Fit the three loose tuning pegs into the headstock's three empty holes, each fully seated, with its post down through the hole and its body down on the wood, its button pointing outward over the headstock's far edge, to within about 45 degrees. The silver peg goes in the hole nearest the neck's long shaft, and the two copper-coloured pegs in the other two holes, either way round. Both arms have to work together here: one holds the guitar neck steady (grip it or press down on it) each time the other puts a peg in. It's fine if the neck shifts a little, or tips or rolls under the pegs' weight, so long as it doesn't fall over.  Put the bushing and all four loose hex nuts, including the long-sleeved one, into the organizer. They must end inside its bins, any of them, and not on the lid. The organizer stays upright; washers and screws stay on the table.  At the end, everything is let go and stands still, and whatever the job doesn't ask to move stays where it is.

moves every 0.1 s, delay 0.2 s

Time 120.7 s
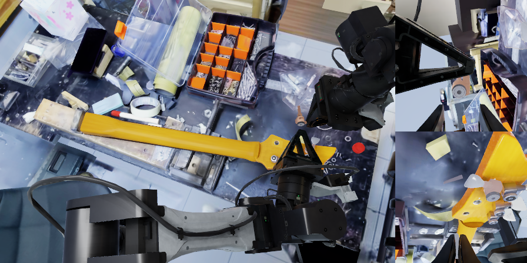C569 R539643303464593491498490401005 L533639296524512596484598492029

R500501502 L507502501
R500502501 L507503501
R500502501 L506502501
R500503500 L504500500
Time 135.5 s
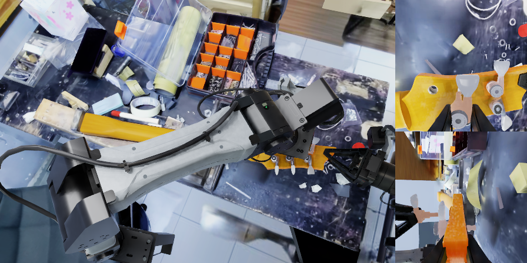C569 R550658292415521548524597500015 L531645297532592521589477461018

L503505497505500503490
L502506502505499502490
L500507507504498501490
L500506509503497500490
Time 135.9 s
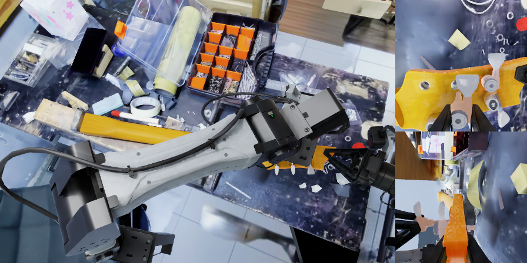C569 R550657292415520549524597501015 L533646294532592522589479459018

L501506508503498500490
L502505508503498500490
L501507507502498501490
L500507507502498501490
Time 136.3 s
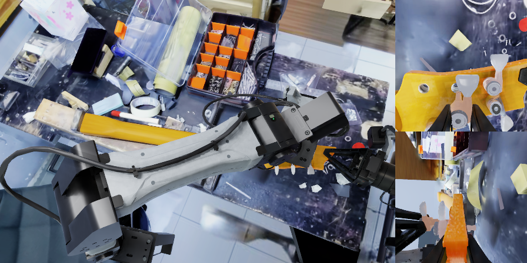C569 R550657292415520549524597501015 L533648294532592523589480459018

L499507506502498501490
L499507506502498501490
L498507505502498502490
L498507505501498502490
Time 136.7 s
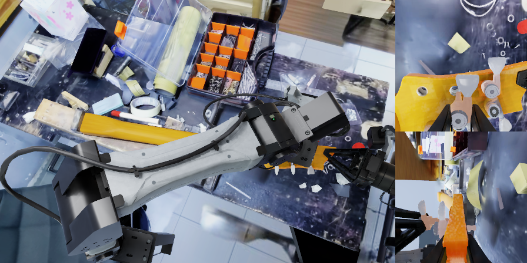C569 R550658292415520549524597500015 L534648295532592524589479459018

L498507505501498502490
L498507504
L497507504
L497506503
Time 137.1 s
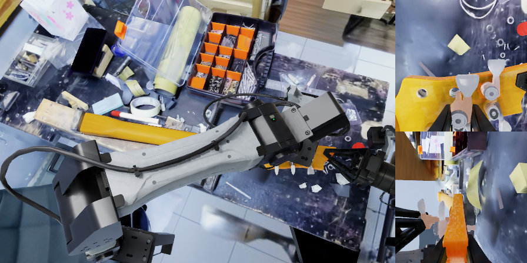C569 R550658292415520549523597500015 L534648295533591525589479459018

L497506502
L497506501
L497506500
L497504500
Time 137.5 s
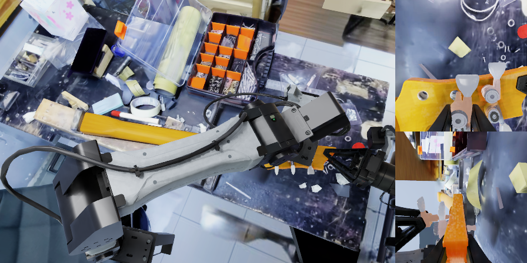C569 R550658292415521549523597500015 L534648296533591526589480459018

L496501499
L494498502497500501490
L493494504495500500490
L494493501497500501490
L495492498
L498491495
L498491496
L498491498
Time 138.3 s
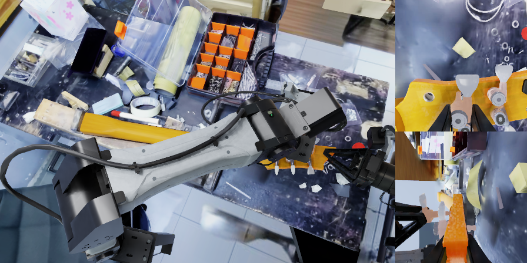C569 R550658292415521549523597500015 L533648297532592525590480461018

L498491498
L499491498
L500491498
L500492499
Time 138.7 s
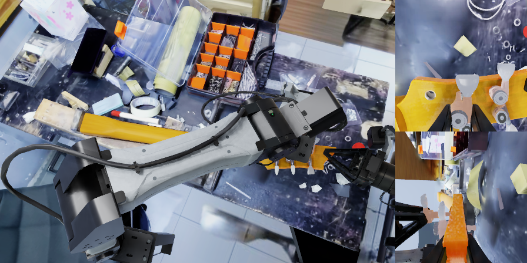C569 R550658292415520549524597501015 L532648297531592524590480461018

L503492500
L505492500501501497490
L505492501501500497490
L504492501501500497490
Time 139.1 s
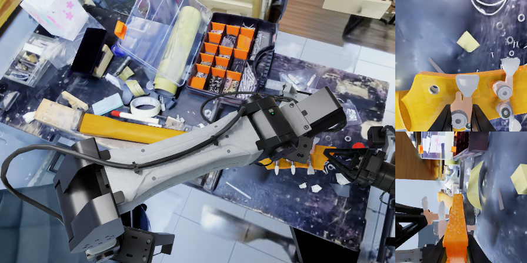C569 R550657292415520549524597502015 L531648296529593523590482461018

L502495501
L502496500
L501496501
L501496501
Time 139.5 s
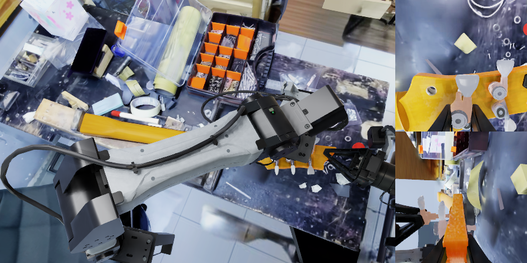C569 R550657292415520549524597502015 L532647296530593523590481461018

L501497501
L501497500
L500498500
hold
hold
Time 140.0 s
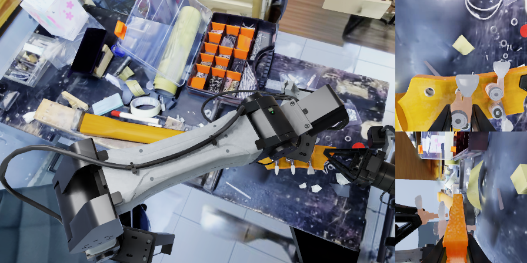C569 R550657292415520548524597501015 L532646296531592523590480461018

hold
L499502500
L499502500
L499502500
L499502499
L499504498501501501490
L498505498502501501490
L498506499
L499505499
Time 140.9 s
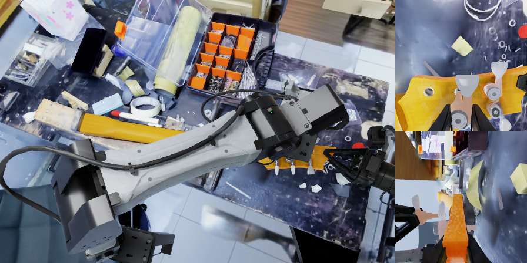C569 R550658292415520548524597501015 L532646296532592524590479461018

L502504500
L502505500
L502506501
L502508501
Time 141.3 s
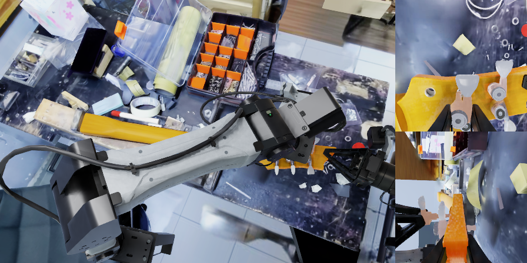C569 R550658292415520548524597501015 L532648296532592524590479461018

L501507500
L500507500502500502490
L499508500502500503490
L499508500502500503490
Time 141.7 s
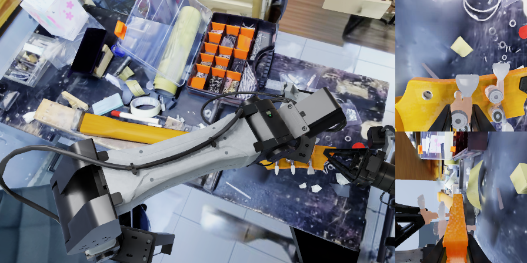C569 R550658292415520548524597501015 L533648296533591524589478460018

L499507500502500503490
L499507500501500503490
L499507500
L499507501
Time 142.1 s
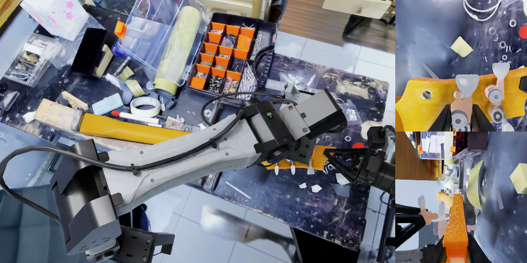C569 R550658292415520548524597501015 L533648296533591525589479460018

L499507501
L499507500
L499506500
L499503499
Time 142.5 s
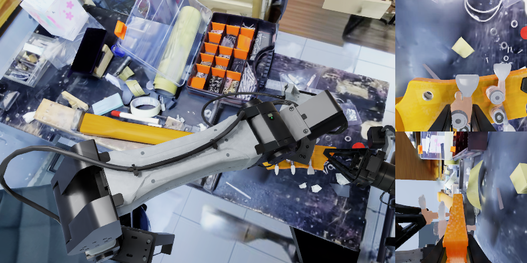C569 R550658292415520548524597501015 L533648296532591526590480460018

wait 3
L501502499
L503505499
L505508500
L507510501500501501490
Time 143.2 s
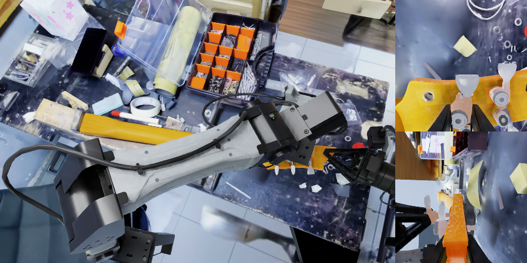C569 R550658292415520548524597501015 L533649296531592525590481460018

L507510503498501501490
L506509504497501501490
L505505503495501498490
L504506501493502495490
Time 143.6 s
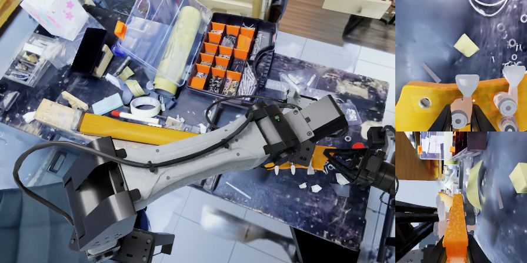C569 R550658292415521548523597500015 L534653296529593525590483460018

L502503499494502491490
L501502498495502488490
L501502496501501488490
L501502495507499490490
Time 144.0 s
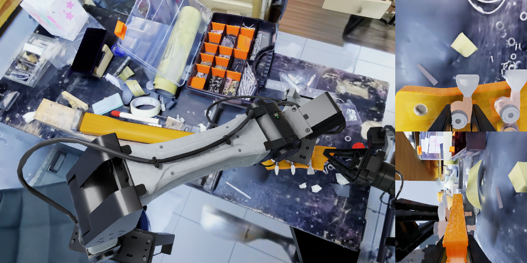C569 R550658292415521548523597499015 L535655297530593521589480460018

L501503496510498495490
L500504499512496500490
L500505500509496507490
L501505502507495511490
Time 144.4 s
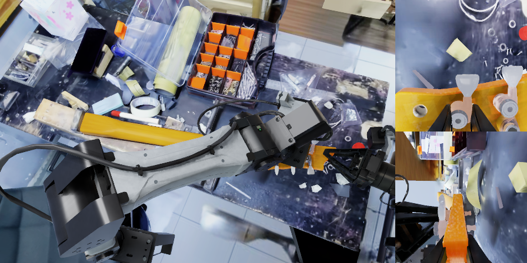C569 R550658292415521548523597500015 L534655296540587528587474458018

L500505503501496512490
L499506504496497511490
L499505504492499506490
L499505503489500502490
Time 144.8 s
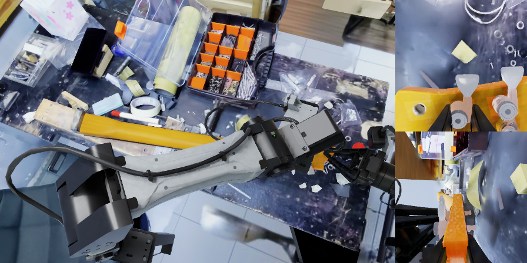C569 R550658292415520548524597501015 L535654296531589533589485458018

L500505500490500500490
L500504500493500500490
L500504500495500500490
L500504500496500500490
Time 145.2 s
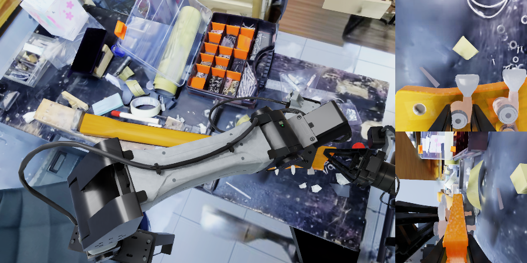C569 R550658292415520548524597501015 L535655296528592527590485459018

L500504500496500500490
L500504500497500500490
L500504500
L500503500
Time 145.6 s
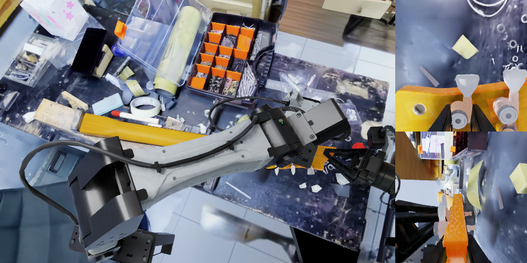C569 R550658292415520548524597501015 L535655296528592526590484459018

L500503500
L500503500
L500503500
L500503500
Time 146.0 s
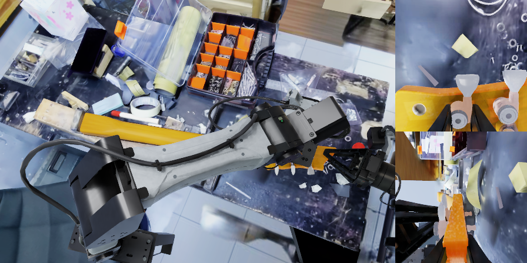C569 R550658292415521548523597500015 L535655296529593524590483459018

L500503500500500500514
L500503500500500501507
L500502500
L500496500
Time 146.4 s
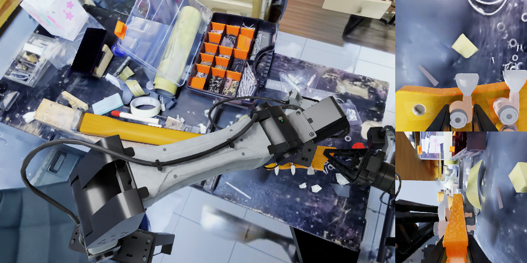C569 R550658292415521549523597499015 L535656296528593524590483459024

L499496500
L499496500
L499496500
R500498501501499500515 L496484500
R500498501501499500515 L493472500
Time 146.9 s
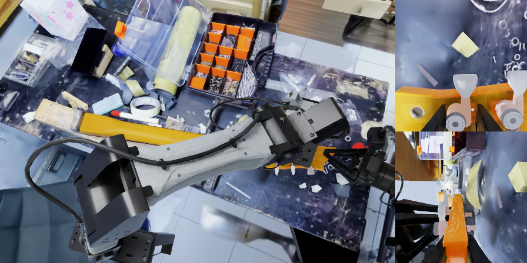C569 R550658292415521549523597499015 L535657296528593523590483459025

R500499501500499500533 L492466498504501501500
R499500500499500501523 L493460497507503501500
R510498497498500501512 L490463498513507504505
R522496495 L489466499517509506505
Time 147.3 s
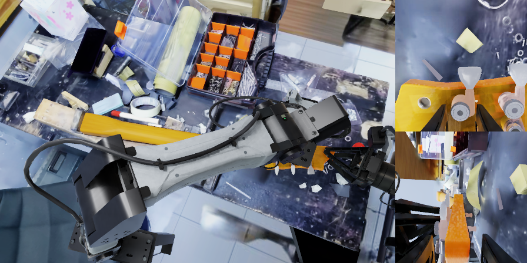C569 R550658292415520549525597502045 L533655296524594523590486459025

R529494492 L489470499520511508500
R530494491 L488473500522512509500
R519501492495494495467 L486475502523512510500
R511507496493489490467 L484477503523511510500
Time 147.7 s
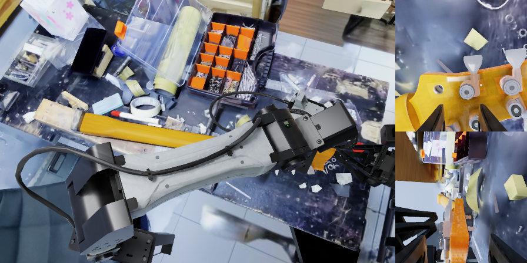C569 R557655293416520551526597504051 L531650294519593533587500451029

R504510499493485485483 L484478504523511511500
R501518497490484483500 L484478504524511511500
R499525494487484481500 L485477504524511510500
R499524492487484480500 L486476504524511509500
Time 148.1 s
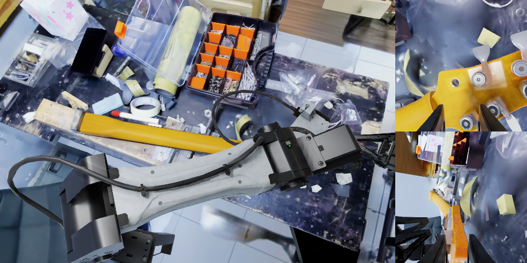C569 R563652298415526546535593512019 L527648293513588545580518443029

R498522494488483480500 L489474505524511508500
R500520496489484479500 L490473505525511508500
R501519497488484479500 L490473505525512508500
R502518497488485478500 L490474504524512508500
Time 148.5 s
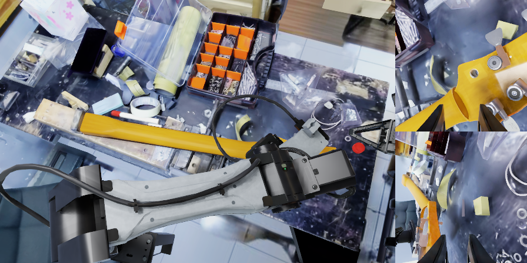C569 R565656303417545534552584517019 L522648293508580560568540438029

R502518498488485478500 L491473505524511508500
R502519498488485478500 L492472504524511507500
R502519499488486477500 L492472504524511507500
R503518499488486477500 L492472503524511507500
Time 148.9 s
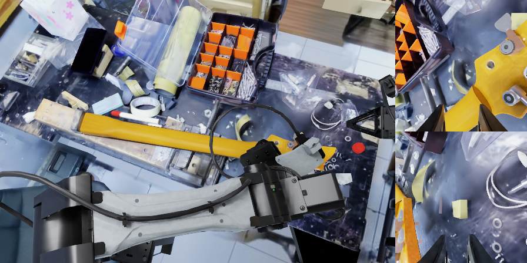C569 R567658309427565521568568528019 L518646292507566575551562440029

R504517499488486477500 L493471503525511506500
R504517499488486477500 L494471502525511506500
R504518498488487476500 L494472501524511506500
R504518497488487476500 L495471501524510506500
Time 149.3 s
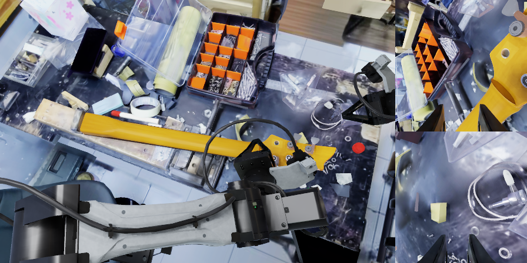C569 R567660315439578512576553537019 L514645292510553584535577447029

R504517498488487476500 L495470501524510505500
R506516500489487475500 L495469501524510505500
R506516499489487475500 L495468500523511504500
R506516498489487475500 L496467499523511503500
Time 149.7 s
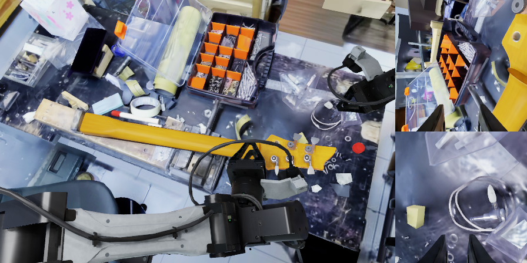C569 R566662323459591504580533550019 L509644292516536592514591462029

R505515498488487474500 L497466498523511503500
R506515498488487474500 L498465498523511503500
R506515497488488474500 L501466498517507498500
R507514493488489476500 L503466499511504493500
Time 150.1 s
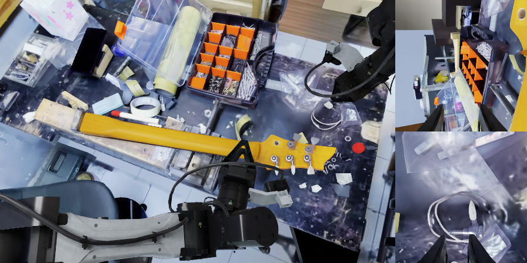C569 R565664331480598501578515561019 L505643292525520595496598480029

R509512489488492479500 L505469499506502490500
R510513484488495483500 L502477499503501491500
R511515481489497487500 L500482498502500492500
R511516481489498490500 L499484498501500492500
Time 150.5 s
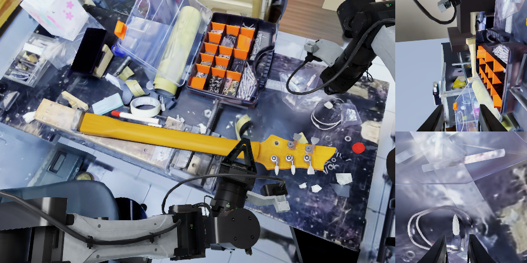C569 R564666336499600500571501570019 L506639292530511595492599491029

R509517483490498491500 L499486498501500492500
R507519484490498491500 L499492499500500495500
R505520485491498492500 L499498500
R505518485491499493500
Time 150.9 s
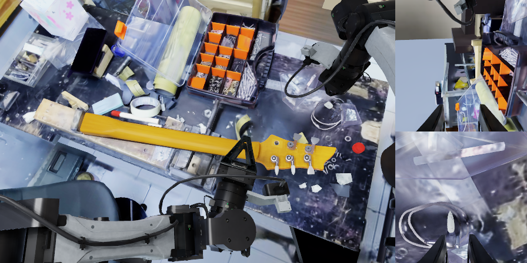C569 R565668336505600499569497572019 L506635292531508595498600492029

R505514486492500494500
R506513485491501495500
R505513485491501495500
R505512485491501496500
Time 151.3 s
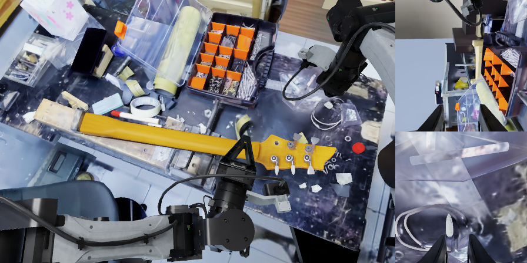C569 R565669336508600498568496573019 L506634292531508595499600492029

R505510485492501496500
R504506487493501496500
R503503490495501497500
R501502492496501498500
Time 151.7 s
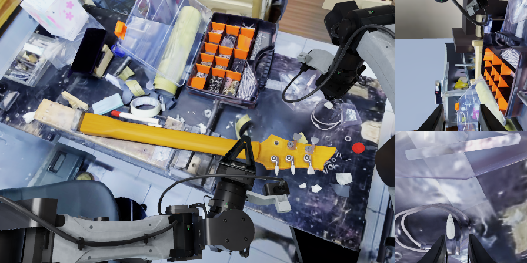C569 R566672335510599495568497573019 L506634292531508595499600492029

R500501496
hold
hold
hold
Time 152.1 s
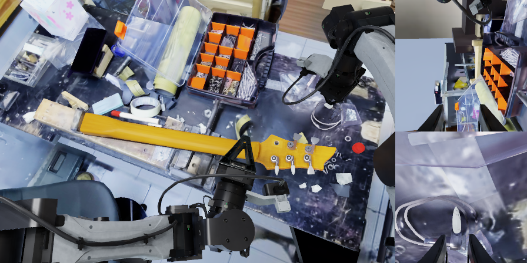C569 R566672332512599490568499573019 L506635292530508595499600492029

hold
hold
R500503500501497501500
R500506499500493501500
R500508498500491500500
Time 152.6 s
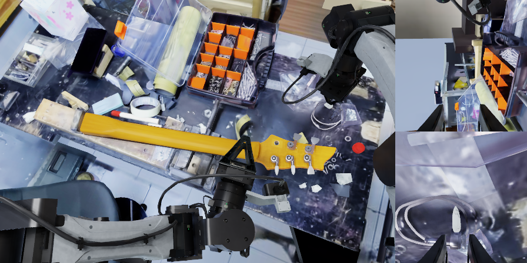C569 R566672332512599490568499573019 L506635292530508595499600492029

R499501502502491501500
R499499504504493501500
R500497505504495501500
R501497504504496501500
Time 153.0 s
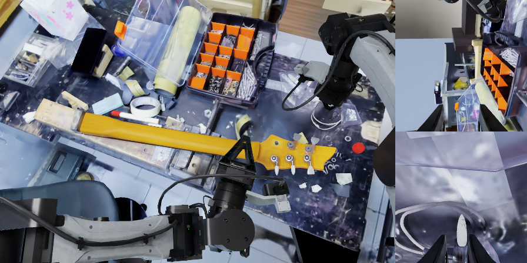C569 R567677330513598487565501576019 L506635292530508595499600492029

R502494505505497501500
R502495504505497501500
R503495504505498501500
R503497504504498501500
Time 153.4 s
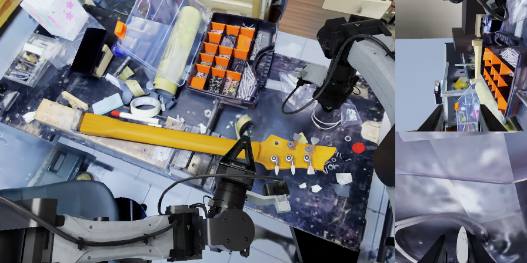C569 R567680330513598487564501577019 L506635292530508595499600492029

R503496504504498501500
R502496504503498501500
R502496504503498501500
R502496504503498500500
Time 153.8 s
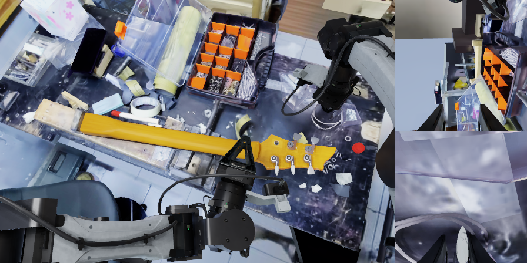C569 R567680330513598489564501577019 L506635292530508595499600492029

R502496504503498500500
R502496504503498500500
R502496504503498500500
R501496504503498500500
R501496503
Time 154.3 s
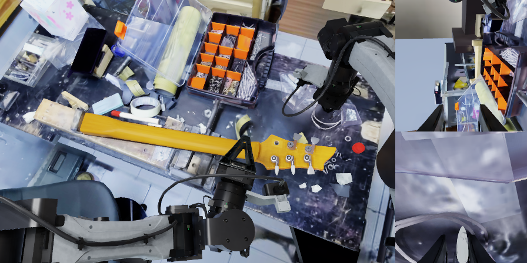C569 R567680330513599489563500578019 L506635292530508595499600492029

R500496503
R500496501
R499497500
R499497500
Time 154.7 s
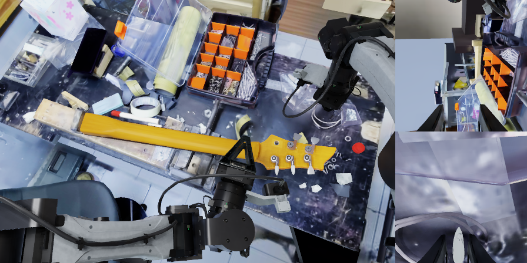C569 R567680331513599491561499579019 L506635292531508595499600492029

R500497499
R500497499
R500497499
R500497499
R500497499
R500497499
R500497499
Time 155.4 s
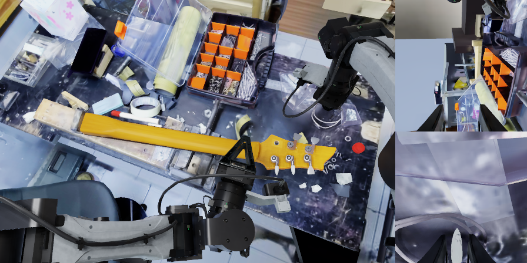C569 R567680331513599492561498579019 L506635292531508595499600492029

R500498499
hold
hold
hold
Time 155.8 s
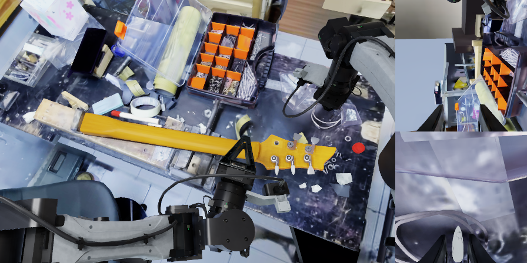C569 R567680331513599492561498579019 L506635292531508595499600492029

hold
R500499501500501500481
R500499501500501500481
R500501500500501500495
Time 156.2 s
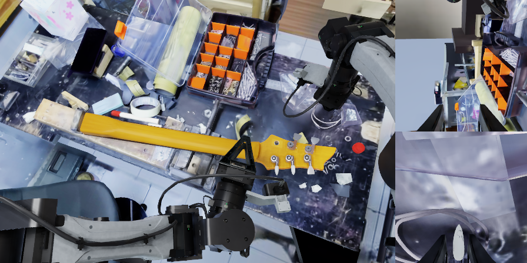C569 R567679331513599491561498579012 L506635292531508595499600492029

R500503499
R500504498
R500504498
R500504498
R500503498
R500503498
R500503499
R500502500
